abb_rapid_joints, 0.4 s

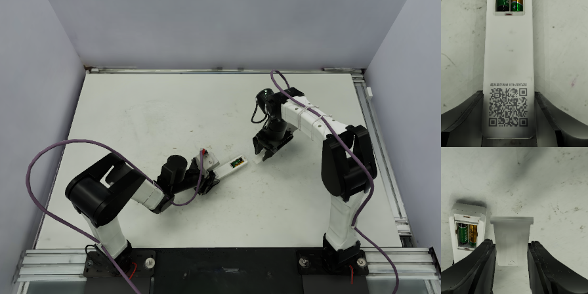R joints 25 115 92 -66 0 73, 326 -123 77, 2 0 -100, -75 -66 -2, 22. L joints -37 102 23 53 19 8, 274 37 19, 48 -78 -41, -85 -53 1, 36. Camera -159 13 945, 51 0 -86, -1 -100 -1
T_ROB_R: MoveAbsJ [24.7,114.8,91.5,-66.4,0.3,73.1], vmax, fine, tool0;
T_ROB_R: g_MoveTo 22.5;
T_ROB_L: MoveAbsJ [-37.5,102.1,23.3,53.1,19.3,7.6], vmax, fine, tool0;
T_ROB_L: g_MoveTo 36.4;

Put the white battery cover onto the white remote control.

T_ROB_R: MoveAbsJ [31.0,121.9,101.9,-69.5,-0.2,88.4], vmax, fine, tool0;
T_ROB_R: g_MoveTo 4.4;
T_ROB_L: g_MoveTo 0.0;
